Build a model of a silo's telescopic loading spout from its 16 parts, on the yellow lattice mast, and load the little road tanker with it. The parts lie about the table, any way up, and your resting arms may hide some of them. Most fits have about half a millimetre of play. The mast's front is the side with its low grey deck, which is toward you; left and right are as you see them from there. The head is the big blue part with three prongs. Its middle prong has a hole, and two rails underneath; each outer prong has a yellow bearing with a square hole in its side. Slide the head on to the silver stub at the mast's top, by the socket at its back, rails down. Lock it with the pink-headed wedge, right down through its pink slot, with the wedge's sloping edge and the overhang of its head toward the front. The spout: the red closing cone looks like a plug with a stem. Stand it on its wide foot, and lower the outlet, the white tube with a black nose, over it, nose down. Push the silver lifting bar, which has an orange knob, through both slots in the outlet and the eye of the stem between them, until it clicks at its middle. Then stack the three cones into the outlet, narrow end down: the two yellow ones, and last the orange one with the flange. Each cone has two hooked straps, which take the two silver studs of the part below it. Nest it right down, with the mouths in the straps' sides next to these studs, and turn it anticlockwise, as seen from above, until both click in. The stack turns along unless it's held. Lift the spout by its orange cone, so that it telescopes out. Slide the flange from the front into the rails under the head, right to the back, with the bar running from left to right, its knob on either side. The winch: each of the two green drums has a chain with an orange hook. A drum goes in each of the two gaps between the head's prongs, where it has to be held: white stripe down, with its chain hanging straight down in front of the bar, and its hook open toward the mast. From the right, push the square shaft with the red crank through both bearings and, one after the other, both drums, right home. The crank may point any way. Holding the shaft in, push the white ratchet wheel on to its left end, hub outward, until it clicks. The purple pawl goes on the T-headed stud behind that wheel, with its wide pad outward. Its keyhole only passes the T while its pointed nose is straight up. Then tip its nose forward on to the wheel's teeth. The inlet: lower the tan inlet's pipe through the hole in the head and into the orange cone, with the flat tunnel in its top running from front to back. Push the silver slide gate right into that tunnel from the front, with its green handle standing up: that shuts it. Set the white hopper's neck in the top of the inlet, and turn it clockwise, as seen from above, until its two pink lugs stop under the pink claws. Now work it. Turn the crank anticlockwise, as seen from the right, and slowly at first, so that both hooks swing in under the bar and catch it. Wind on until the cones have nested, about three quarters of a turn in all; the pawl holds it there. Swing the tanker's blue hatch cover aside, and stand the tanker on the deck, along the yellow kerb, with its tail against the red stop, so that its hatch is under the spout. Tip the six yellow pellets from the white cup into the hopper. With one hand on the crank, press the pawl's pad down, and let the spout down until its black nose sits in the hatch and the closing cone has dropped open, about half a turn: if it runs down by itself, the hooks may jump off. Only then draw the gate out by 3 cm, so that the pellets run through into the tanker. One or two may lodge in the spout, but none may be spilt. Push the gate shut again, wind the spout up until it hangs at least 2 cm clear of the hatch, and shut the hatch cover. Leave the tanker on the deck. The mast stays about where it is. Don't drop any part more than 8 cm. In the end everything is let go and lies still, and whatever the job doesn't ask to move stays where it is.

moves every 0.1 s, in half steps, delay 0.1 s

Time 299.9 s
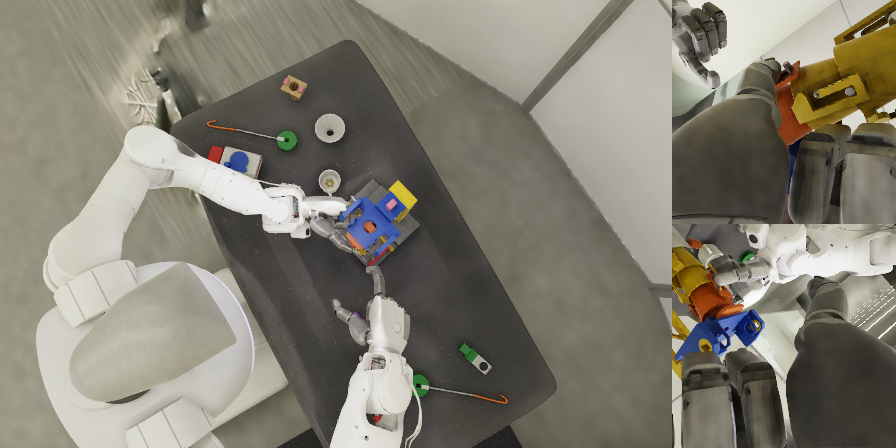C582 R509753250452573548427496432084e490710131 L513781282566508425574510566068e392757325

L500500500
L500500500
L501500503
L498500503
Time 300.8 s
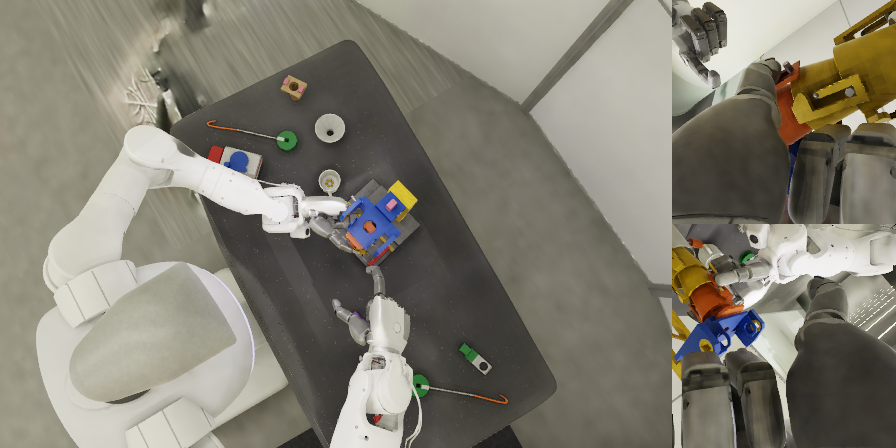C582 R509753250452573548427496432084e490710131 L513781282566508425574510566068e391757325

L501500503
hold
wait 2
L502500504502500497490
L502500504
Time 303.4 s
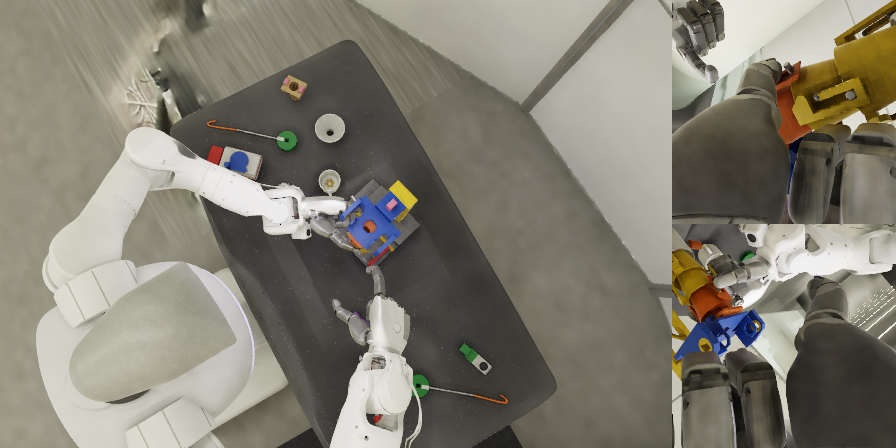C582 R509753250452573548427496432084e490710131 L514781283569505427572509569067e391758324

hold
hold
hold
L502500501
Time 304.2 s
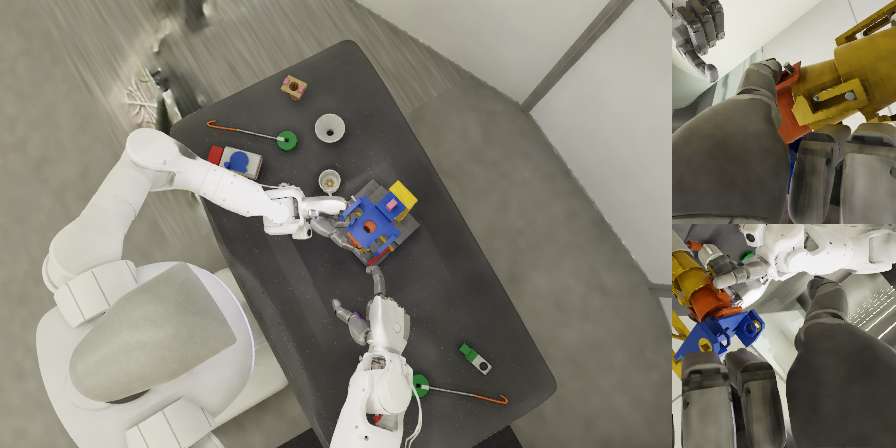C582 R509753250452573548427496432085e490710131 L514781284569505428572509569067e392758324

hold
hold
hold
hold
hold
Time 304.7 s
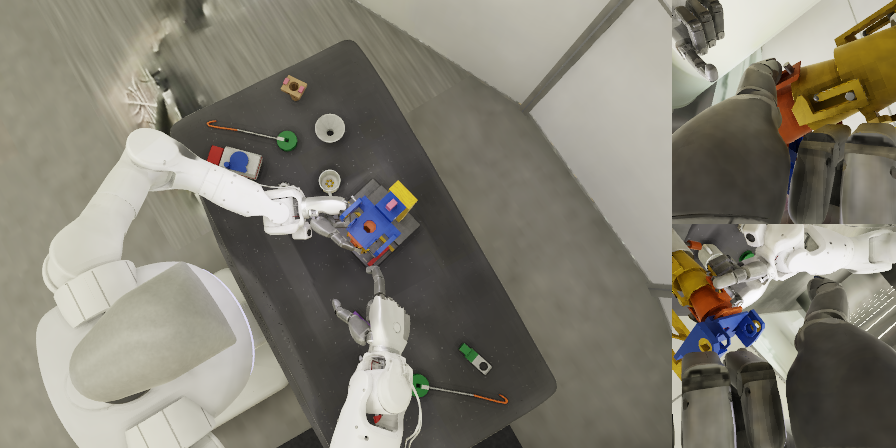C582 R509753250452573548427496432085e490710131 L514781284569505428572509569067e392758324

hold
hold
hold
hold
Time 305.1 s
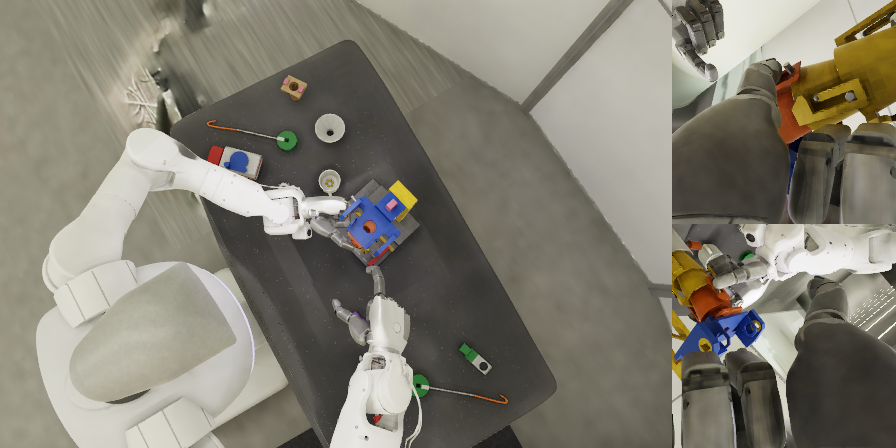C582 R509753250452573548427496432085e490710131 L514781284569505428572509569067e392758324

hold
hold
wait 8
L503500502
L504500505
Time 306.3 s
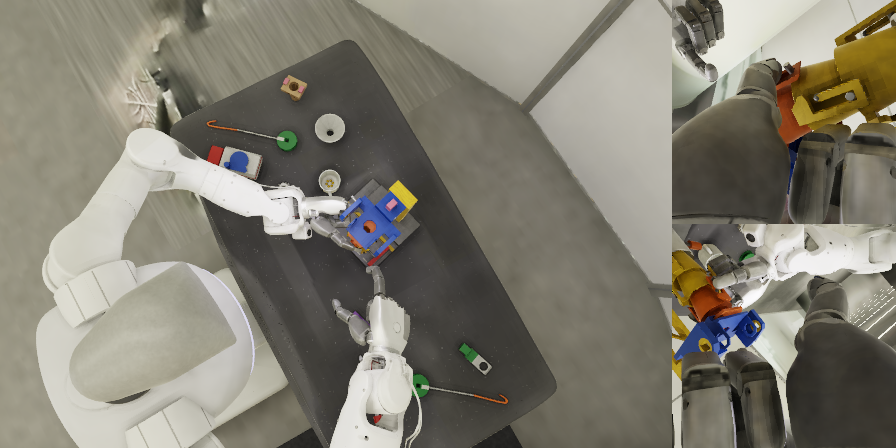C582 R509753250452573548427496432085e490710131 L514781284569505428572509569067e392758324

L506500506
L503500502
L503500502
L504500505
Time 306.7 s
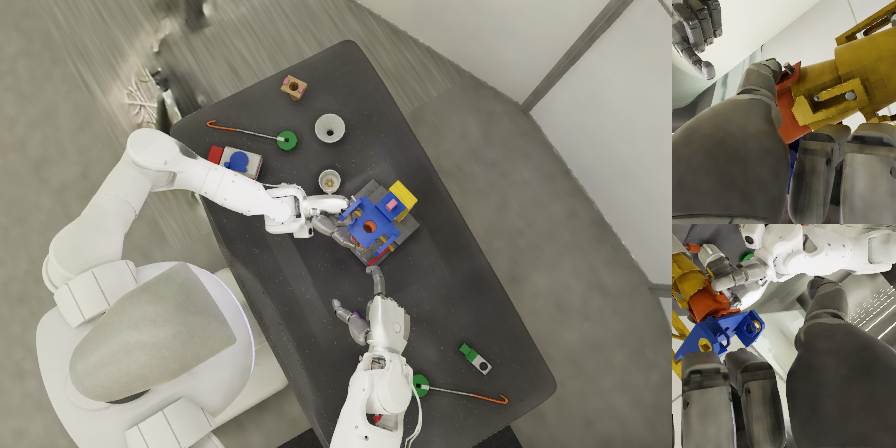C582 R509753250452573548427496432085e490710131 L515781284569505428572509569067e392758324

L506500506
L505500503
L505500503
L505500503
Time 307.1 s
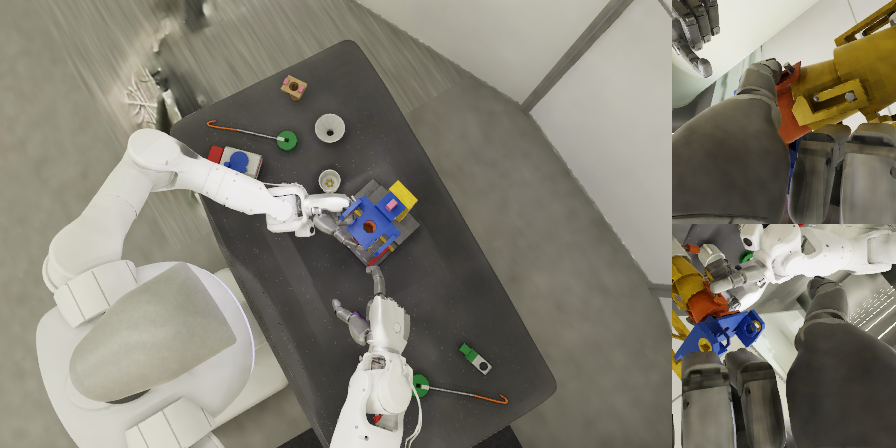C582 R509753250452573548427496432085e490710131 L516781285569505428572509569067e393758324

L505500503500502500490
L504500505
L506500506
L506500506
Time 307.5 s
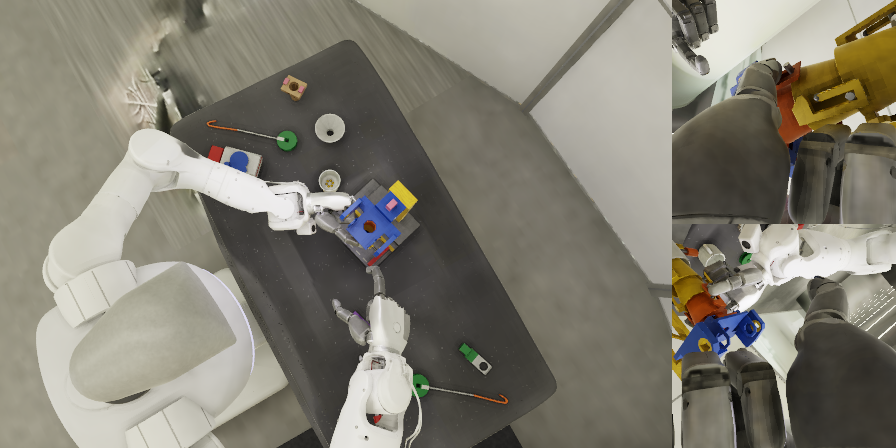C582 R509753250452573548427496432085e490710131 L517781286568505427572509568067e394758323

L505500503
L500500500
hold
hold
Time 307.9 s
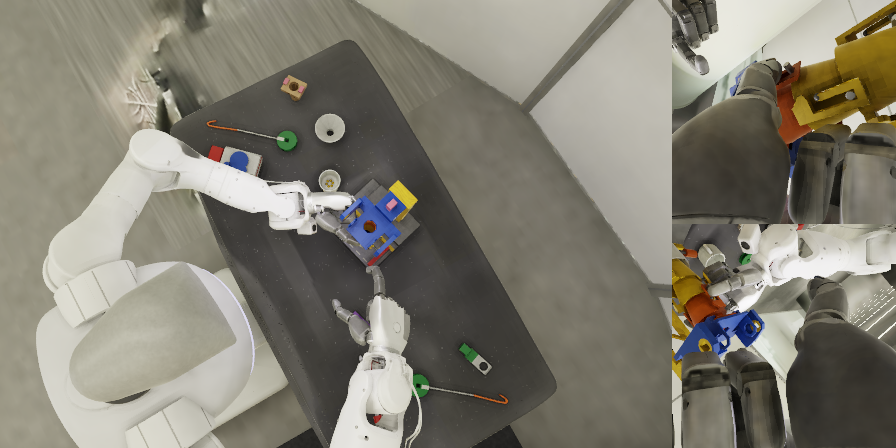C582 R509753250452573548427496432085e490710131 L517781286568505427572509568067e394758323

hold
hold
hold
hold
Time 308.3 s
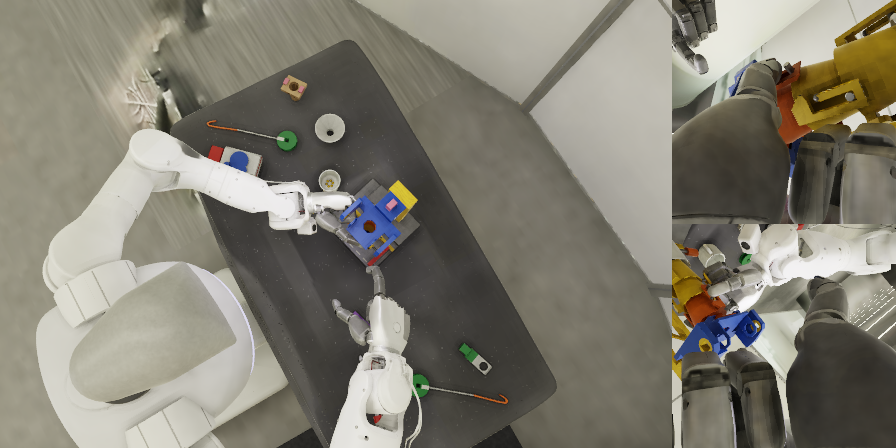C582 R509753250452573548427496432085e490710131 L517781286568505427572509569067e394758323

hold
hold
hold
hold
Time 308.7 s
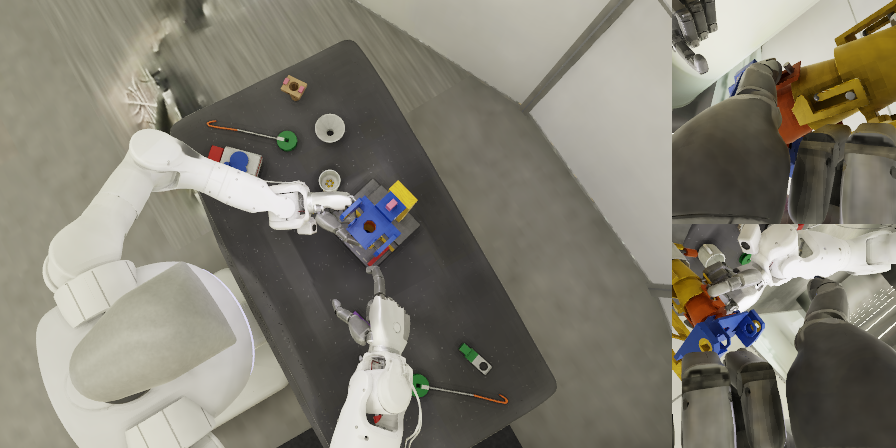C582 R509753250452573548427496432085e490710131 L517781286568505427572509569067e394758323

hold
hold
hold
hold
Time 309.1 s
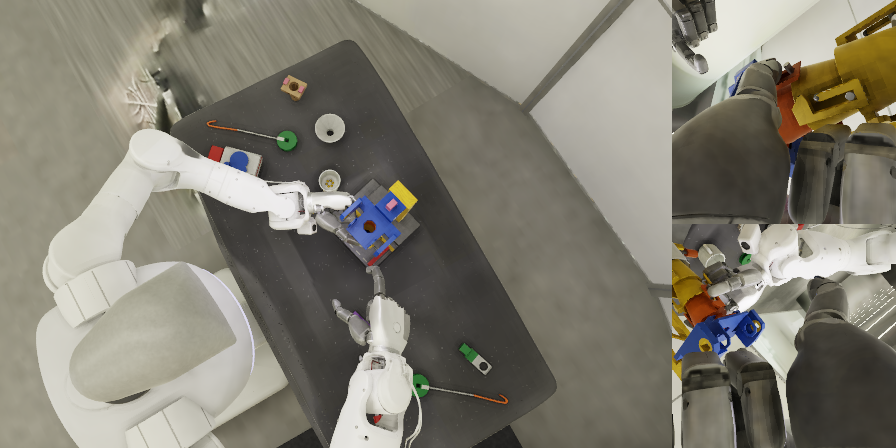C582 R509753250452573548427496432085e490710131 L517781286568505427572509569067e394758323

hold
hold
hold
hold
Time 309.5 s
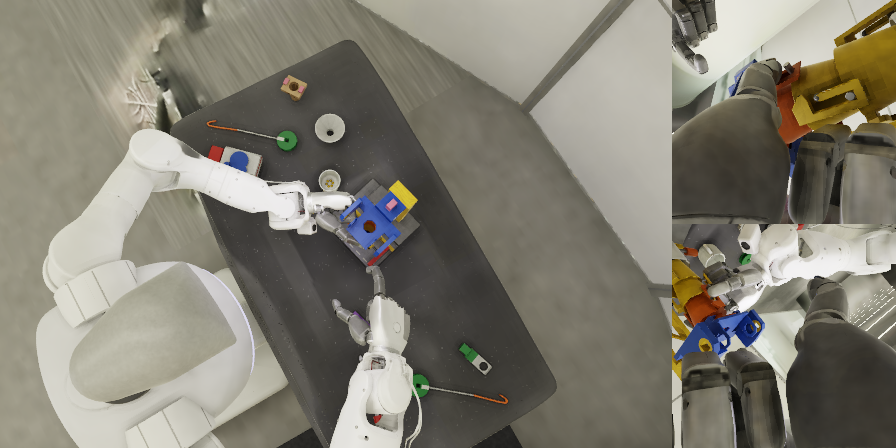C582 R509753250452573548427496432085e490710131 L517781286568505427572509569067e394758323

hold
hold
hold
hold
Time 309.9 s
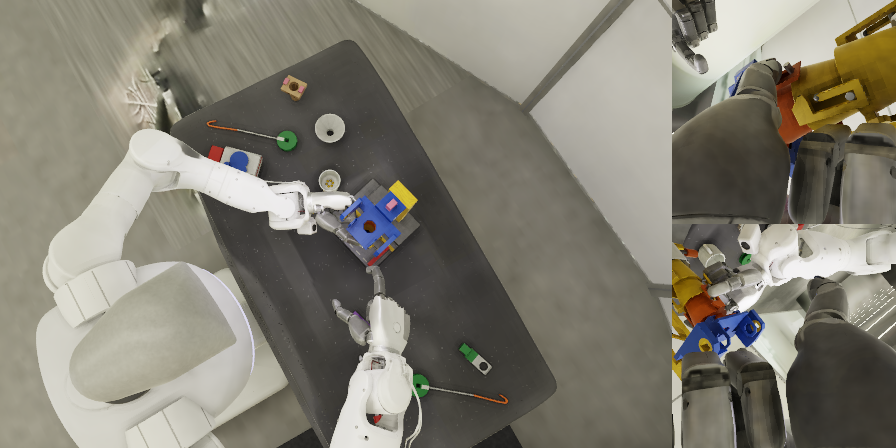C582 R509753250452573548427496432085e490710131 L517781286568505427572509569067e394758323

hold
hold
hold
hold
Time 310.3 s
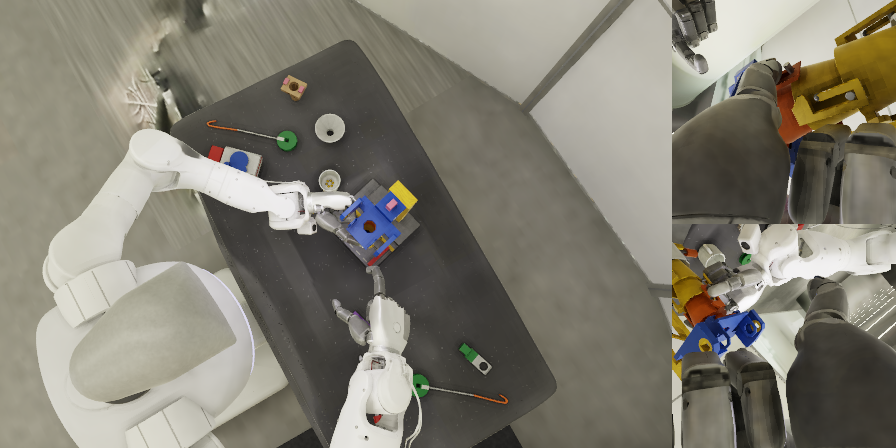C582 R509753250452573548427496432085e490710131 L517781286568505427572509569067e394758323

hold
hold
hold
hold
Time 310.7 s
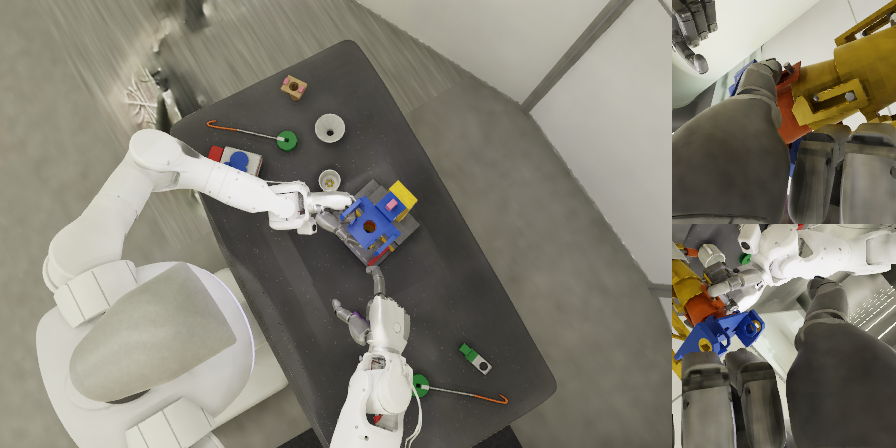C582 R509753250452573548427496432085e490710131 L517781286568505427572509569067e394758323

hold
hold
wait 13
R506506494 L502500501500502500522
R511514486497502498500 L502500501500502500522
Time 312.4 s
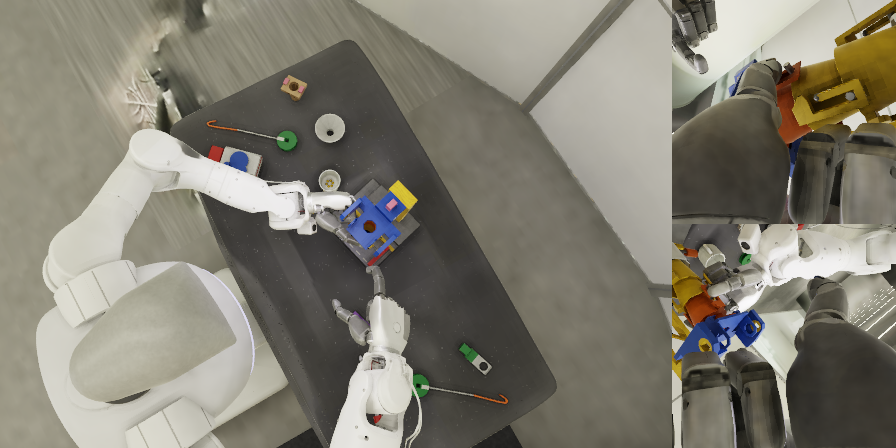C582 R509753249452573548427497432085e490710131 L517781286568505427572509568067e394758323

R512518482493502496500 L500500500500500500519
R512518482492502495500
R514518483493502496500
R515518481493504496500
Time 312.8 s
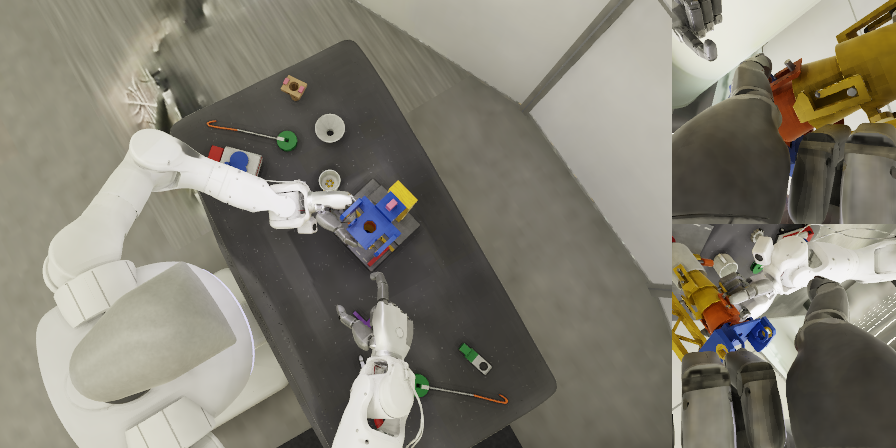C582 R511756246455577545426496433085e489711130 L517780287568505427573509568082e394758323

R513518480493504496500
R512518482493502496500
R508512488
R509512489497502498500
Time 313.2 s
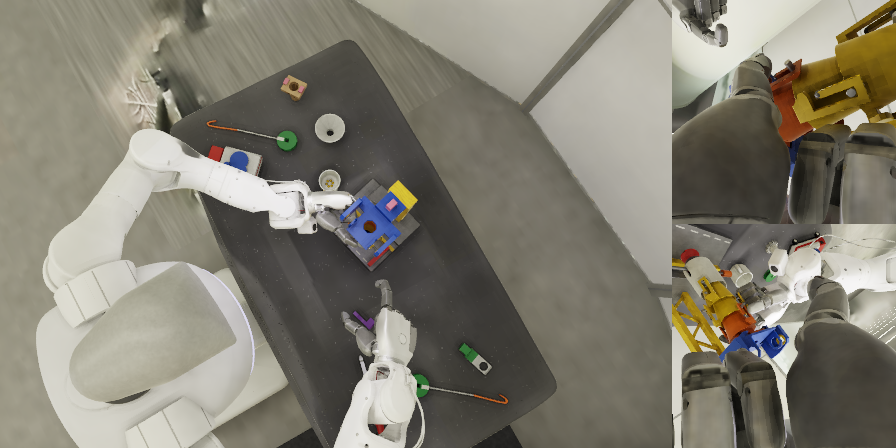C582 R514760242458580543424495435085e488712128 L517781287568505427573509568082e394758323

R510516485495502497500
R512518482493502496500
R515518481493502496500
R515518481493504496500
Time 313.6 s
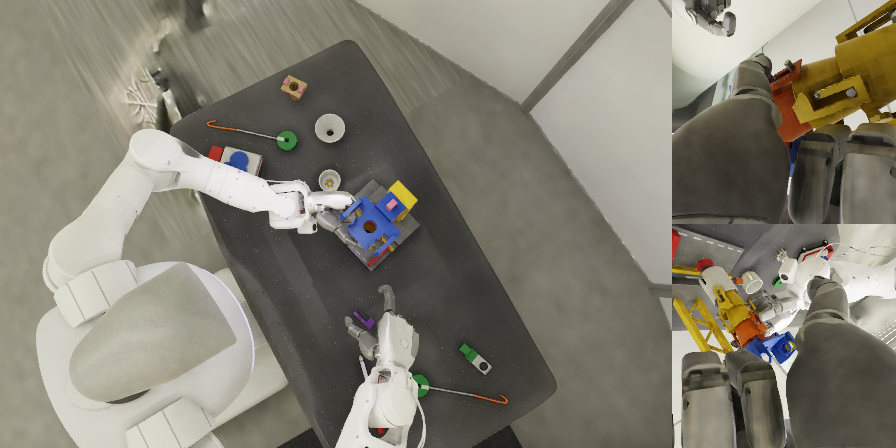C582 R516763239461583540423495436085e487712127 L517781287568505427573509568082e394758323

R512518482493504496500
R512518482493502496500
R514518483493502496500
R509510489
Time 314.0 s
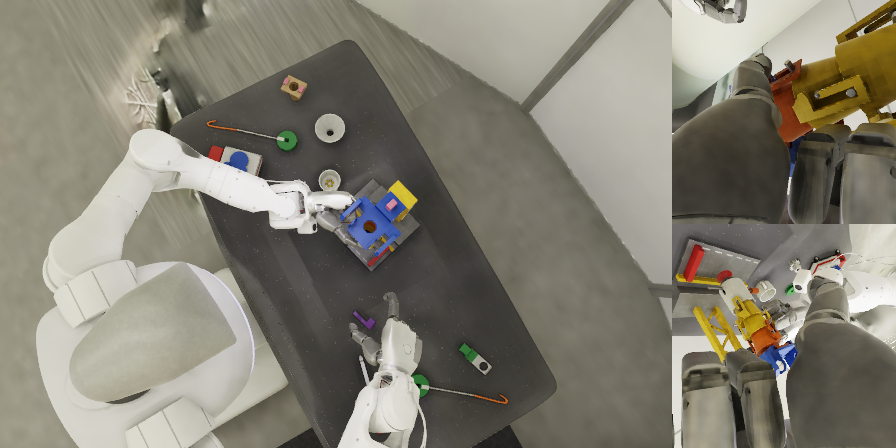C582 R519767235464586537422494438085e487713126 L517781287568505427573509568082e394758323

R508510488495502497496 L498500503
R511516483493502496500 L493500507
R512518482493502496500 L492498509
R514518483493502496500 L491498511
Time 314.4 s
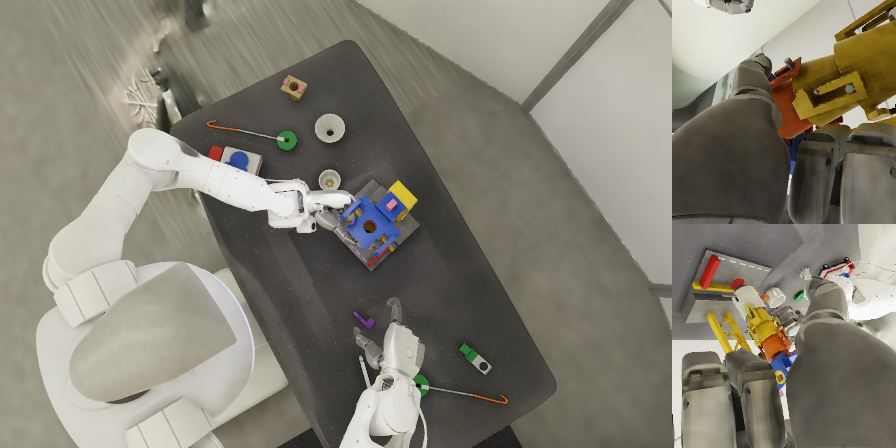C582 R521770232467588534421494439083e486713125 L516781288568505427572509568082e393758324

R515518481493504496500 L491498511
R513518480493504496500 L492500509
R512518482493502496500 L490498508
R514518483493502496500 L489498510
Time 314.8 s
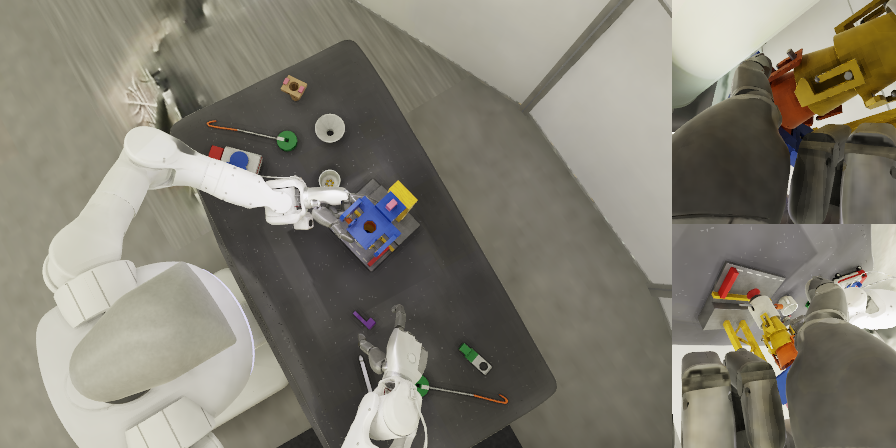C582 R524773228471591530419494441083e485714124 L514780290568505427572509568082e391757325

R508512488 L494500506
R508512488497502498500 L494500506
R511516483495502497500 L493498507
R514520483493502496500 L492498509
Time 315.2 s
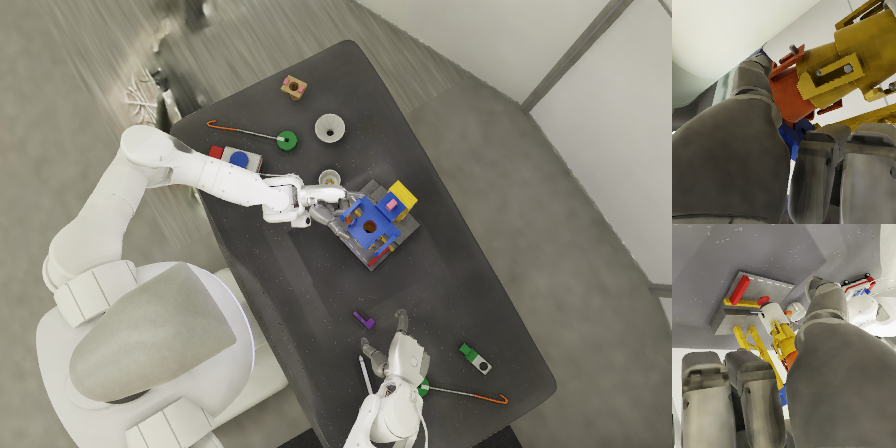C582 R526776225473592528419494442083e485714124 L513780291568505427572509568083e389757325

R514520483493502496500 L490498508
R512518482493504496500 L489498510
R513518480493504496500 L490498508e486506500
R512518482493502496500 L492498509e487506499
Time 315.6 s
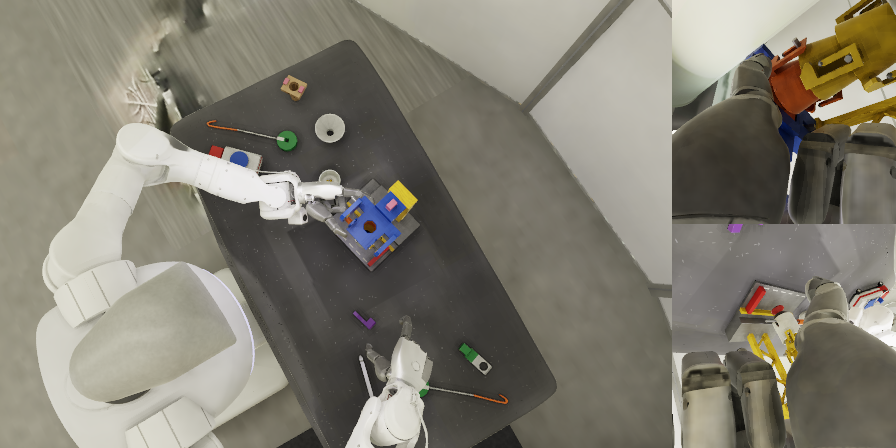C582 R529780222477594524417494444083e485715123 L511780293568505427572509568083e387756326

R512518482493502496500 L490502508
R508512488 L494500506
R508512488495502497500 L492498505
R513516484493502496500 L487496506
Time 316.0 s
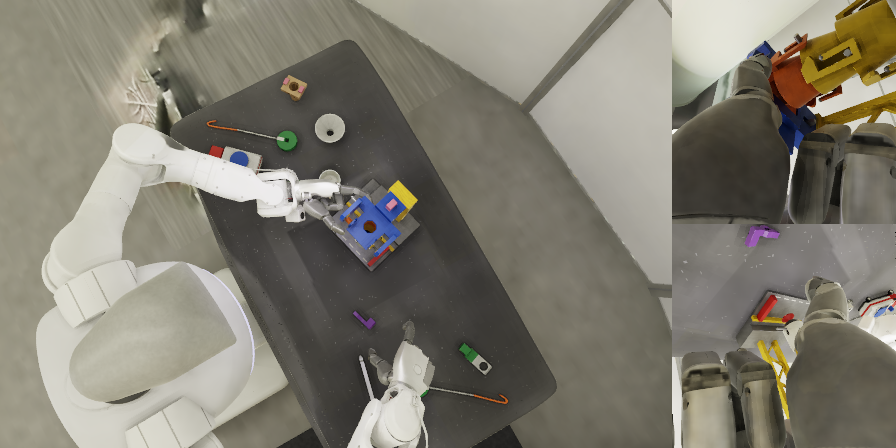C582 R531783219480596520416494445083e484715123 L509780294568505427572509568083e385756326

R515518481493504496500 L484496506
R512520482493504496500 L487496506
R512520482493502496500 L487496506
R512518482493502496500 L486496507
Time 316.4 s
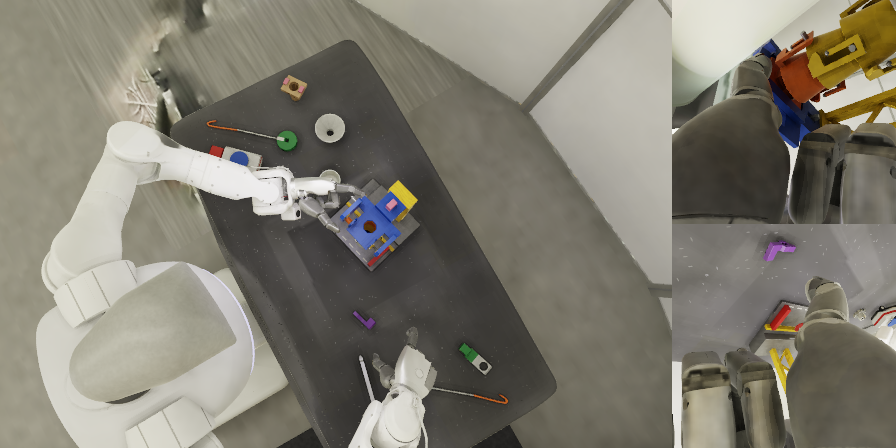C582 R533787215484597516415494447083e484716122 L506779295568505427572509568083e383755327

R512518482495502497500 L486498507
R515518481495502497500 L485498505
R509510489 L491498503
R507510490495502497500 L491496503
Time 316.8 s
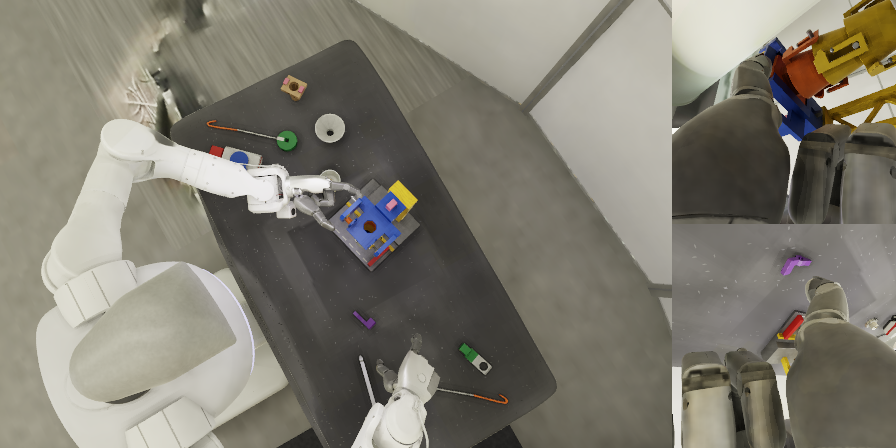C582 R536790211486598512414494449083e484716122 L504779296568505427573509568083e380754328

R510516485493502496500 L486496503
R512520482493502496500 L483496504e479502499
R514518483494502494500 L483496504e479504499
R514518483494504494500 L483498504
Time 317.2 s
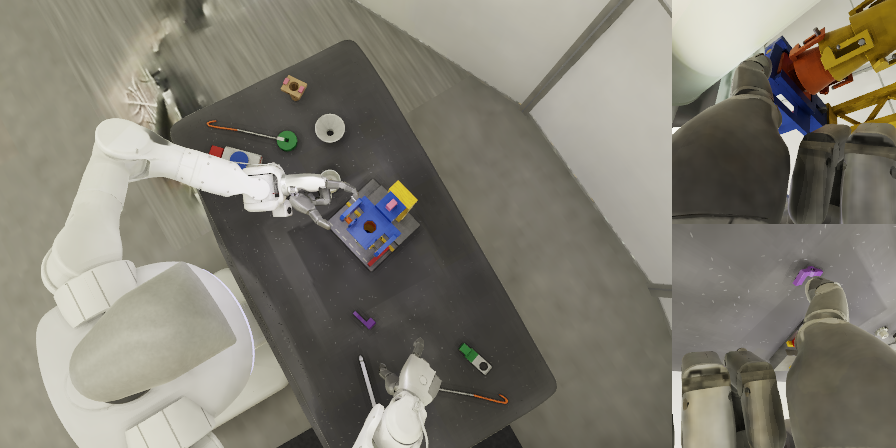C582 R538793208489599508413495450083e484716122 L501778297568505427573509568083e377754328

R512518482493504496500 L483496504
R512518482493502496500 L483496504
R514518483493502496500 L482496505
R509512489 L489496502
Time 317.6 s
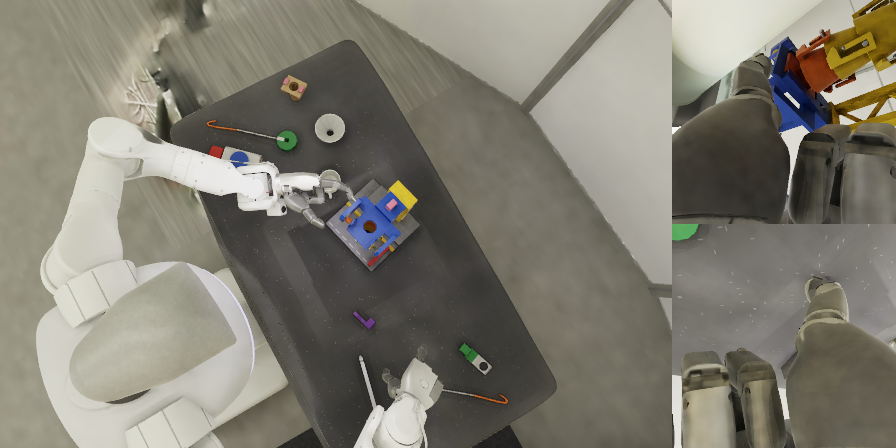C582 R541797204493600503412496452083e484717123 L497777298568505427573509568083e374753328

R508512488497502498500 L496498502
R510516485495502497500
R514518483493502496500
R514518483493502496500
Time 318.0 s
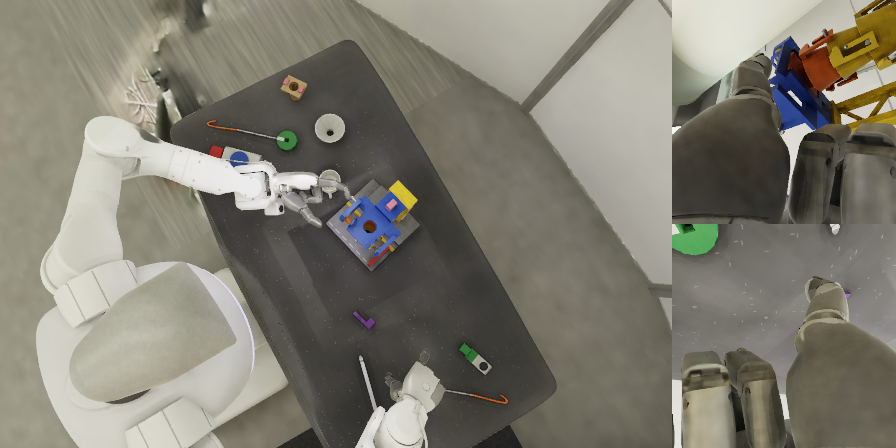C582 R543800201495600500412496454083e485717123 L496777298568505427573509568083e373752328

R512518482493502496500
R512518482493504496500
R514518483493504496500
R513518484494502494500 Le496510495
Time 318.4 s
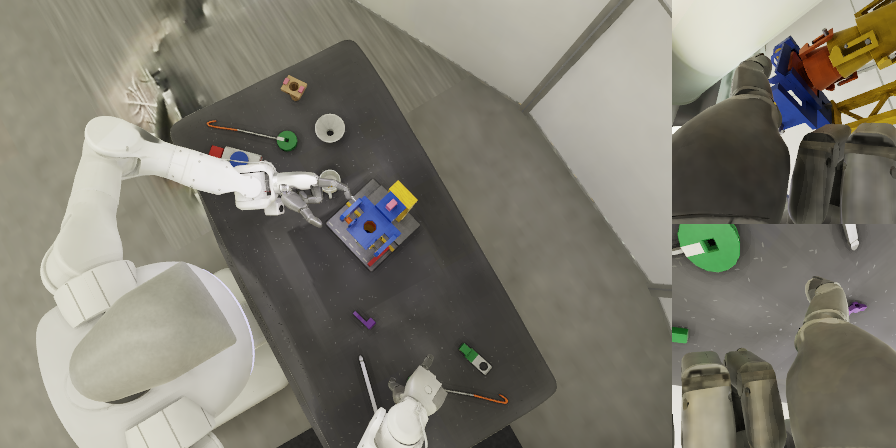C582 R546804197498600495410496456083e486717124 L496777298568505427573509568083e373752328

R508512488 Le496510495
R508510488497502498500
R510512488495502497500
R509512489495502497500
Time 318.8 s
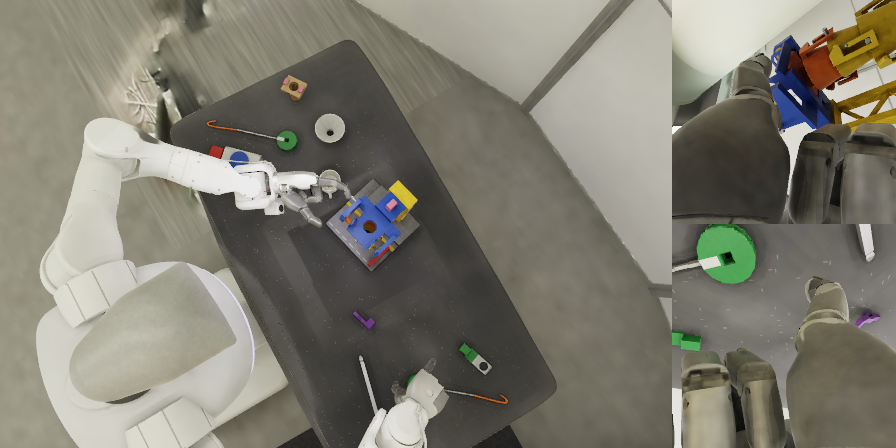C582 R548806195501600492410498457083e486717124 L496777298568505427573509568083e372753328

R507512490497502498500
R507510490497500498500
R507510490497500498500
R507510493497502498500
